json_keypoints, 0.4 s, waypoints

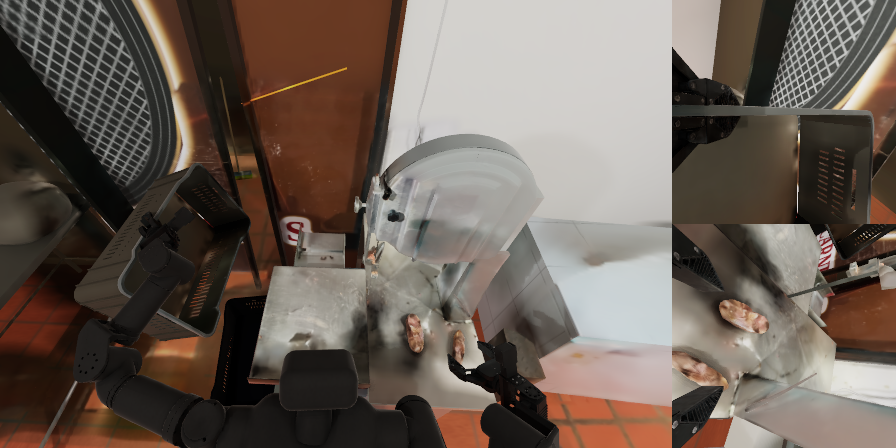R 265 -428 670, 74 34 -58, 39 -92 -3, 108. L 595 637 858, 73 62 -28, 0 -41 -91, 10. Camera -72 -46 1602, 67 3 -74, 4 -100 0
{"right": {"points": [175.7, -468.1, 739.9, 239.5, -368.9, 672.2, 289.7, -486.5, 668.1]}, "left": {"points": [507.2, 562.5, 891.9, 595.1, 630.9, 844.6, 595.2, 643.1, 872.2]}}

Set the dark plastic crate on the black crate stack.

{"left": {"points": [526.8, 517.0, 757.5, 620.5, 580.1, 715.9, 621.5, 587.6, 734.4]}}
